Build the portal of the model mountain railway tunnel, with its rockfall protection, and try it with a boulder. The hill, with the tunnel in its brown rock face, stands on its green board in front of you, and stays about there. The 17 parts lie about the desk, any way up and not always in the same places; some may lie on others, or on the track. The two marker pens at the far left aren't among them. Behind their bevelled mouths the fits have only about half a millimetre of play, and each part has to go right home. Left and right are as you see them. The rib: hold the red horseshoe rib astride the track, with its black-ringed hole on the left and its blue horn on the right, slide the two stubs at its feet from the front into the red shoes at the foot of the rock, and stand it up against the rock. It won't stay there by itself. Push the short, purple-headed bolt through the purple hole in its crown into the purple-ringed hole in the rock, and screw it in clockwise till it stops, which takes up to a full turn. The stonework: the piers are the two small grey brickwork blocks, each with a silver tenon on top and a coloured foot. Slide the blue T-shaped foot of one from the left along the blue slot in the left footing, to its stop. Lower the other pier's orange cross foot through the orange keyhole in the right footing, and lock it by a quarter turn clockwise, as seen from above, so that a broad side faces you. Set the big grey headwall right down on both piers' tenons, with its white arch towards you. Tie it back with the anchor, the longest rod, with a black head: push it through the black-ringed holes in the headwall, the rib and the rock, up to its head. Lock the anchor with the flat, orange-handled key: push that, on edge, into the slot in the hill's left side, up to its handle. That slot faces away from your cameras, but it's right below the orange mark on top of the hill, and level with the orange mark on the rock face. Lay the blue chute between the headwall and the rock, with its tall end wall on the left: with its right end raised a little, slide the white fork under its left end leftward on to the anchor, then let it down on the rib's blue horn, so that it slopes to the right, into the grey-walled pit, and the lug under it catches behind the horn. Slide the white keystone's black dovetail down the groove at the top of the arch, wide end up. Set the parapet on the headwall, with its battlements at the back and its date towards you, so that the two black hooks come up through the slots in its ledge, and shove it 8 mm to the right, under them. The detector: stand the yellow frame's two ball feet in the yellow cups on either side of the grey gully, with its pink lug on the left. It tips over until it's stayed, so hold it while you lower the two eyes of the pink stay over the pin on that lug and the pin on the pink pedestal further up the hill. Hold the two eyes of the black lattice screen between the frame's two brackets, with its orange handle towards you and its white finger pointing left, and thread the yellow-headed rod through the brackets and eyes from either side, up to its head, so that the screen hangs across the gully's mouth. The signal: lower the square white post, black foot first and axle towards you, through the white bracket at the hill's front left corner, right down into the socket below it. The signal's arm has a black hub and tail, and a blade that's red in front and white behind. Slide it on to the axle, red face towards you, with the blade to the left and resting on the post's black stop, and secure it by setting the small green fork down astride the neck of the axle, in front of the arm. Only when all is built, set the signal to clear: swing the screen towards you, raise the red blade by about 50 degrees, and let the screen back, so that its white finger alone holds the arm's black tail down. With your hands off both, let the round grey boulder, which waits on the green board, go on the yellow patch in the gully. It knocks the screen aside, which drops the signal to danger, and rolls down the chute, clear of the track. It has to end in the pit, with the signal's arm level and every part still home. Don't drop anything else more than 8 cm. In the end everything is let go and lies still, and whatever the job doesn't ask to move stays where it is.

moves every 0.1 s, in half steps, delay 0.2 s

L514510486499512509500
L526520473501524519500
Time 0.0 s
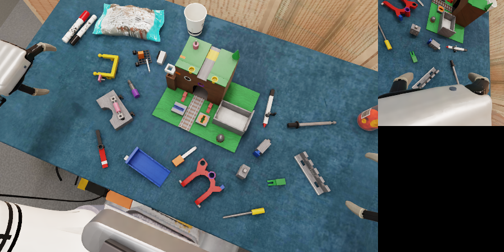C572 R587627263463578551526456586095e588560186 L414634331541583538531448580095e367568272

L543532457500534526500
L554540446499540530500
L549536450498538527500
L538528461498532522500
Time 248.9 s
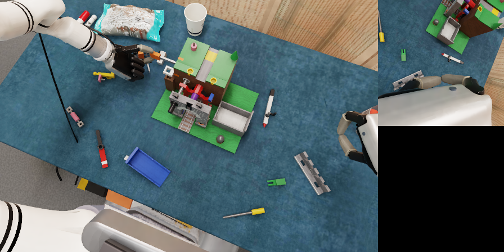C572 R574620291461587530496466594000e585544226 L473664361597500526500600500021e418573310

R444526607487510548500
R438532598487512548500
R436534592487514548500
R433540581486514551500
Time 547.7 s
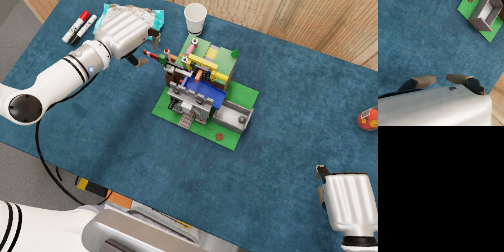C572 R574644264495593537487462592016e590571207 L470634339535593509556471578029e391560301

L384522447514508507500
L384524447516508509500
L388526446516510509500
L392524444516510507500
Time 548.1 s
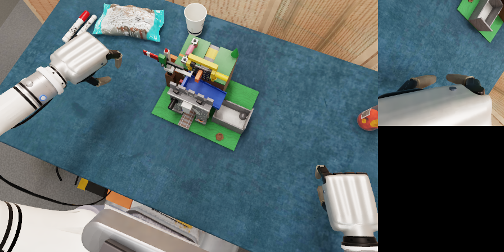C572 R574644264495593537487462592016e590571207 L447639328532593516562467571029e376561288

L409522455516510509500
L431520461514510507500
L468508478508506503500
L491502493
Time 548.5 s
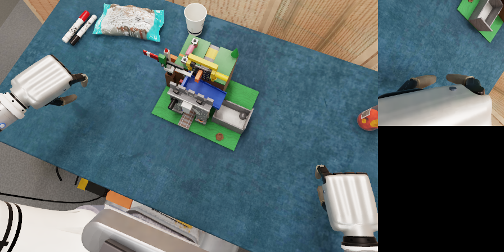C572 R574644264495593537487462592017e590571207 L428643319528593524569463563029e370563280

hold
hold
hold
hold
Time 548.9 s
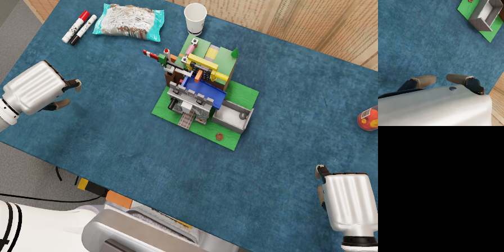C572 R574644264495593537487462592017e590571207 L426644318528593525569463562029e369564278

hold
hold
hold
hold
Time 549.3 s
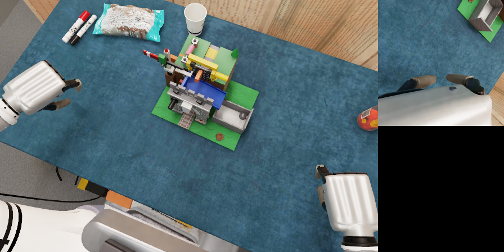C572 R574644264495593537487462592017e590571207 L426644318528593525569463562029e369564278

hold
hold
hold
hold
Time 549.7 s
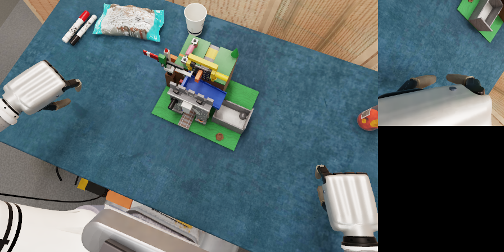C572 R574644264495593537487462592017e590571207 L426644318528593525569463562029e369564278

hold
hold
hold
hold
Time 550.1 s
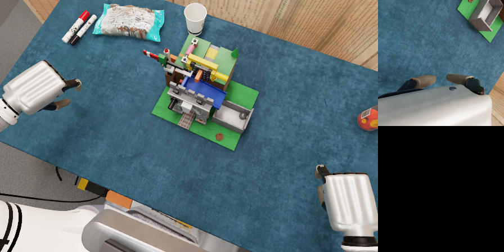C572 R574644264495593537487462592017e590571207 L426644318528593525569463562029e369564278

done
